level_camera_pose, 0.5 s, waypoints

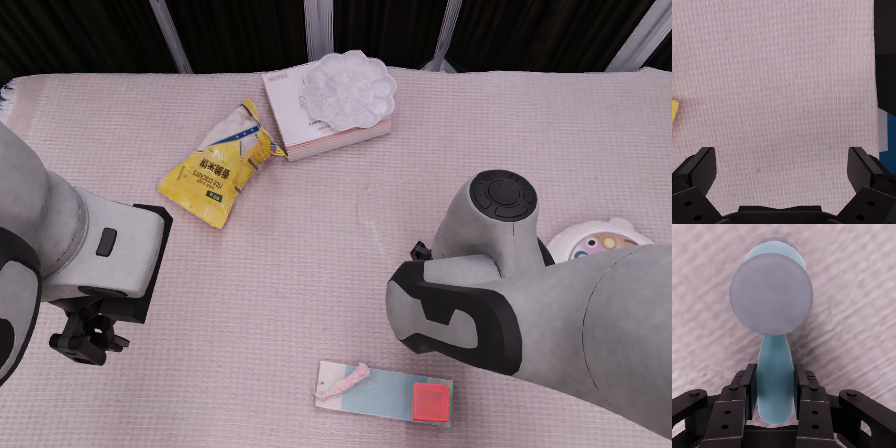R 159 797 229, -2 100 -1, 81 1 -59, 24. L -227 519 136, 0 100 0, -13 0 -99, 85. Camera 830, -1 92 39, 100 2 0
R540699307498600499581501441024 L443630284500600500487500401085

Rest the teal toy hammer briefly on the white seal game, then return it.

R539701309500600500581500441000
